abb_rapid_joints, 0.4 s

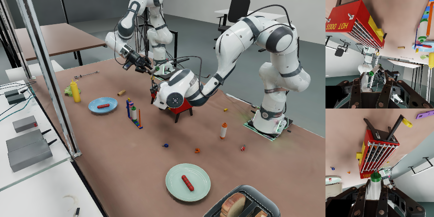R joints 11 10 15 -119 57 107 76, 393 -111 276, -46 71 -54, -89 -34 31, 28. L joints -4 28 -17 -102 -68 98 -65, 480 86 285, -46 -85 -27, 88 -40 -25, 48. Camera 1126 908 806, -53 -65 -55, -78 63 0
T_ROB_R: MoveAbsJ [11.0,9.9,14.7,-118.8,56.8,106.9,75.6], vmax, fine, tool0;
T_ROB_R: g_MoveTo 27.6;
T_ROB_L: MoveAbsJ [-4.2,28.4,-17.3,-102.0,-67.6,98.1,-65.3], vmax, fine, tool0;
T_ROB_L: g_MoveTo 48.5;

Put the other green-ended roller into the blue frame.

T_ROB_R: MoveAbsJ [12.8,19.2,15.9,-110.6,64.9,106.5,93.8], vmax, fine, tool0;
T_ROB_R: g_MoveTo 0.2;
T_ROB_L: g_MoveTo 48.2;
